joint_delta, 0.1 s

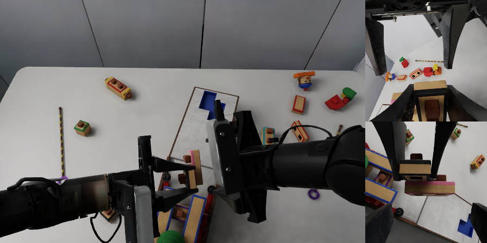R joints 55 63 -49 4 38 -55, 172 -53 248, 36 57 -74, 85 12 51, 82. L joints -46 70 -20 44 -42 1, 155 -2 230, 27 -94 -23, -85 -12 -51, 31. Camera -35 5 665, 58 1 -81, 1 -100 0

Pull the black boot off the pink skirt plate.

R503544520501437498499 L500500500500500500486
